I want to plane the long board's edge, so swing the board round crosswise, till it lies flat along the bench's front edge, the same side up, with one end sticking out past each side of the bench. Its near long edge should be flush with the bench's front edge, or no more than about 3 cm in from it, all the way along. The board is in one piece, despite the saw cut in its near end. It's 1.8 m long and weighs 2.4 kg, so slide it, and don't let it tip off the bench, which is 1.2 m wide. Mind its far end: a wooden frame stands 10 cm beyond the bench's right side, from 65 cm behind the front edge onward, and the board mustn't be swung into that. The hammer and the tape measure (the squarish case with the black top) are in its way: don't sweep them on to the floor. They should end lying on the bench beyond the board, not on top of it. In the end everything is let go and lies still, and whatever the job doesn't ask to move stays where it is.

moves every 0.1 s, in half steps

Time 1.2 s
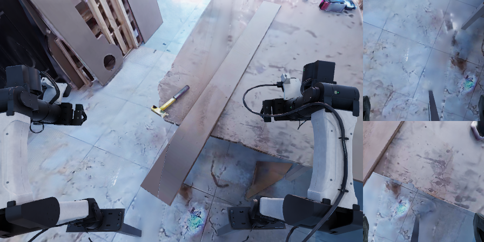C557 R579638348498588547600501503098 L402641345498588547600502500098

R518518519504496500500 L519520514506506498500
R534534536510492503500 L536540531511512496500
R557556561517486504500 L560564549520522492500
R566560584526480505500 L574568567530526490500
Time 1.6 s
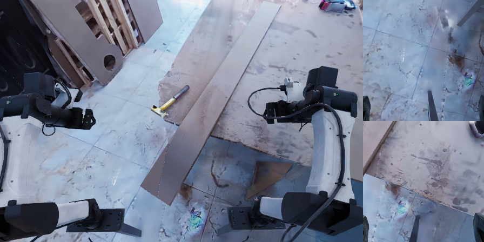C557 R586646351496588547600503503098 L408651348503589546600501492098

R570562601534474504500 L582564582540528486500
R570560610538470504500 L586558593546528486500
R570556612540468503500 L587554599547528483500
R571552614542468503500 L587550601549528483500
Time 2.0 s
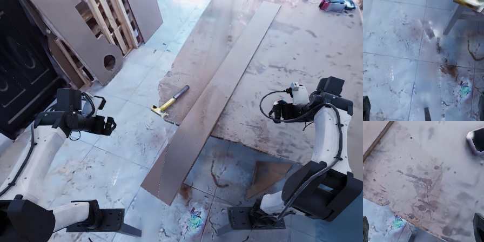C557 R598660364488583555599507511098 L421668357516582555597497476098

R570552612543468500500 L588546603551528482500
R571554608543468500500 L591552604549530483500
R570554606541470501500 L593556603546530482500
R572554605542470503500 L593552603548532481500
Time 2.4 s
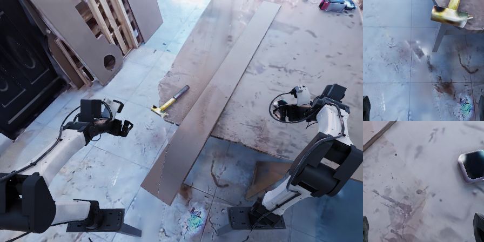C557 R611675379479574564597509522098 L434683368529573562592495462098

R574550604542470503500 L594546602550532480500
R577538607545470499500 L596544600551534482500
R578532605544472498500 L597542597551532482500
R575534602540474499500 L597540593549532483500
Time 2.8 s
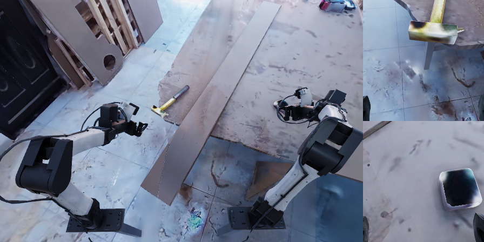C557 R624688393471564571594508532098 L447699381544561566586494449098

R564532586532480500500 L586530582542524486500
R555532573523486499500 L576518573535516490500
R528512545515490500500 L554482560531508492500
R512494525513492499500 L533462545527504492500
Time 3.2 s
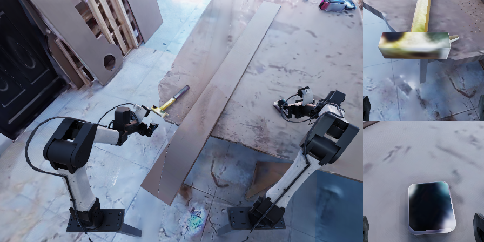C557 R632695403468559574593505537098 L458707388551553567581497441098

R500484511509492501500 L512462530519500494500
R498484507509492501500 L504474522511500496500
R498486507507494502500 L502480516509500496500
R498490505505494502500 L504482516507500497500
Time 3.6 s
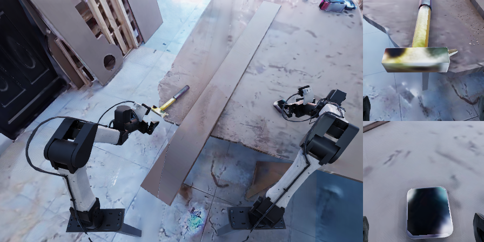C557 R632693404467557575592503539098 L458705391552549570581499441098

R499496503503496503500 L504486511506500498500
L503492507
R499506496
R499506496 L499504498
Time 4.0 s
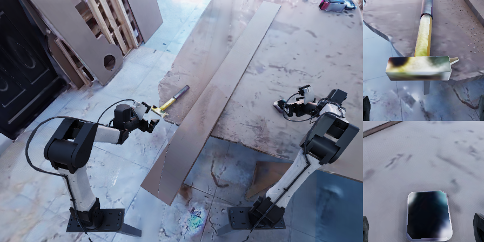C557 R632693405465555576592503540098 L459703392552547571581500441098

R499504498 L501506497
L499506498
L499504498
hold
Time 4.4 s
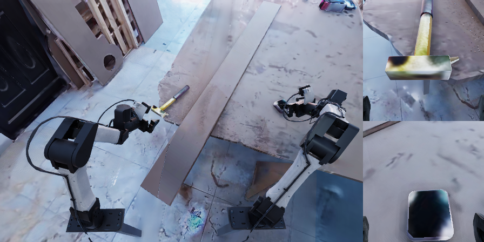C557 R632693405465555575592504540098 L459703392552547571581499441098

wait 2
R502524510500500500491 L503518514
R502548521500502500491 L505532530
R501568530500502500495 L513538538
R502568532 L518532534
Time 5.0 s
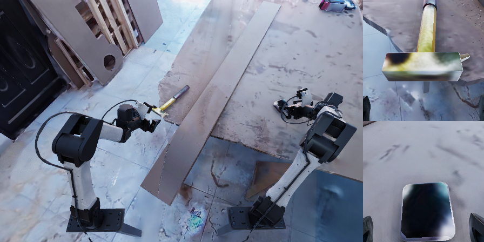C557 R633701406464556575592506540090 L460709396552549570581498441098

R503546529 L517512526
R500530532504502494500 L516500524
R498516533506502493500 L515498522
R497516531506502493500 L514500520
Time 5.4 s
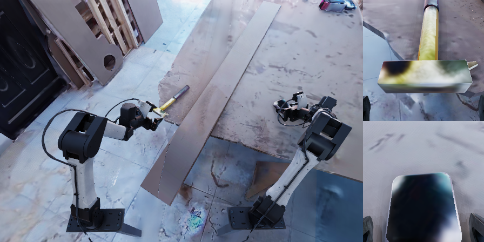C557 R633708408464555575592506540090 L462710399553548570580499440098

R498520527504502494500 L511502517
R498520522 L510504513
R499514520 L508502510
R498510518 L508504510
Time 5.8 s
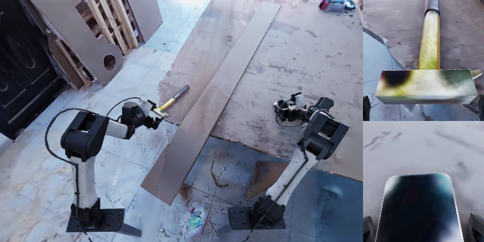C557 R633710410464554576592504540090 L463710401553547571580499440098

R497512514 L511506511
R496514512 L512506515
R497516510 L510506513
R497516508497502499460 L507506508498498501460
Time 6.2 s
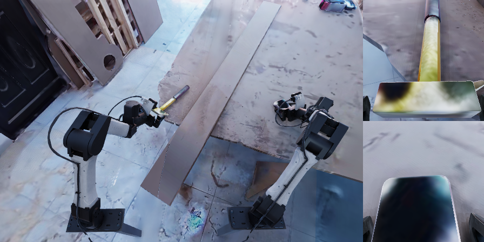C557 R633710411465554577592503540081 L465710404553546571580499440091

R494516507496502500460 L503510501496498501460
R493514505496504500460 L499510498496498501460
R493514505496504500460 L499510498497498503460
R493516505496502500460 L499510498497498503460
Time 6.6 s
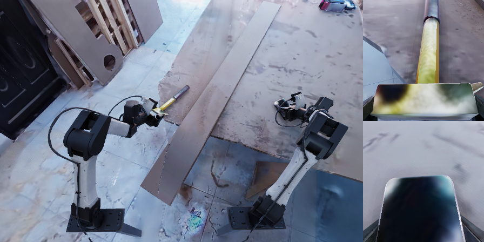C557 R633710411465553577592503540062 L465710404554546571580499440084

R493514505495502498460 L499512498
R495514504 L501510497
R494514502 L501510497
R496514501 L499510498
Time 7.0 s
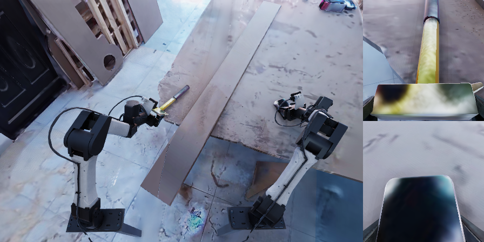C557 R633710412465554577592503539062 L466710404553546571580499440084

R496514500 L499510498
R497514497 L499510496
R497514497 L499510496
R496512495 L497510497
R496512495 L499510496
R496512495 L499510496
R498512494 L499510496
R498512494 L499510496
R497512497 L499510496
R499512496 L499510496
R499510496 L497510497
R499510496 L499510496
R499508498 L499510496
R499508498 L499508496
R499508498 L499508496
R499508498 L499508496
R499508498 L497508497
R499508498 L499508496
R499508498 L497508497
R499508498 L499508496
R499482498 L506498509
R499456498 L511488522
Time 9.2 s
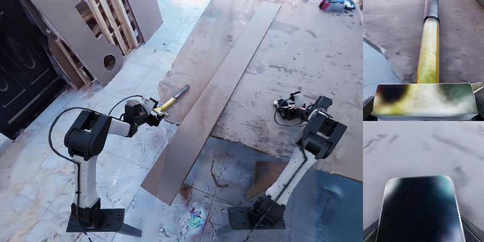C557 R633710412466554577592503539062 L466710405553546571580500441084

R499428498 L520478539497496499490
R497400499 L525468552499494498490
R497394497 L520464546501494497490
R480376504508500503490 L521464558504492494490
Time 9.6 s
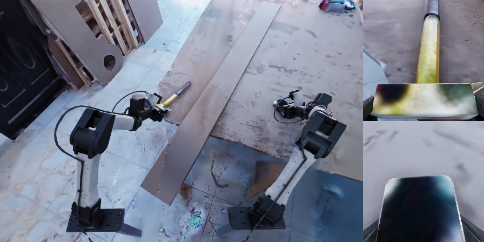C557 R632710411467561572592505538062 L469710411550550571582500442084

R462358513514498503490 L521460574508488493490
R468360517518498502490 L517462564510490492490
R480362521524496501490 L511462543509492490490
R472364528530498499490 L510462548508492488490
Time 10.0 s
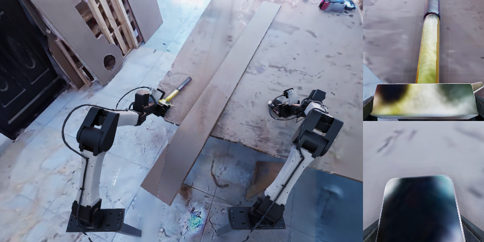C557 R625709411465566567592510538062 L472710419546550573584501446084

R458364536533500497490 L518462572510490487490
R466364535533500497490 L515462565513490489490
R473364541535498497490 L508464546511492489490
R470366549538500498490 L509462550510492487490
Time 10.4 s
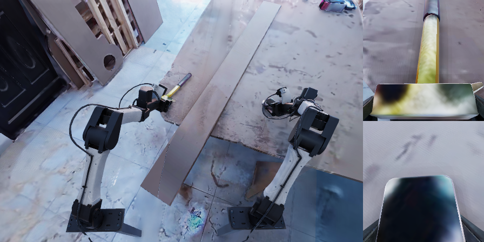C557 R616709412465567566592511537062 L474710426544549575586501449084

R459368549538502498490 L515462576512488487490
R463368547538502498490 L515464571513488489490
R446370554538500498490 L514466574511488489490
R440372556538500498490 L515468576511488489490
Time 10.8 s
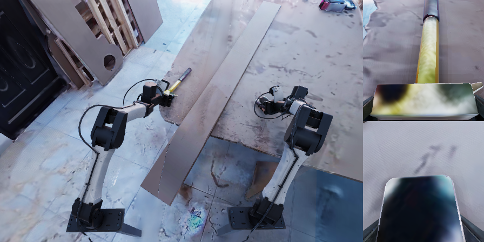C557 R607709415467567566593509536062 L477710436541547579589501454084

R457372549538502498490 L513468570511490489490
R452372552537502500490 L512478562509492490490
R445374556537502500490 L512486558507494491490
R458374551538502502490 L510488548507496491490
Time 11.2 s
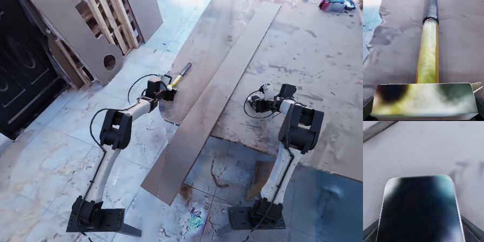C557 R597709419469568567593507535062 L480710447538544582590502457084

R445374552536502503490 L510496537505498491490
R500500500500500500490 L500500500500500500490
R500500500 L500500500
R507494497 L497500493
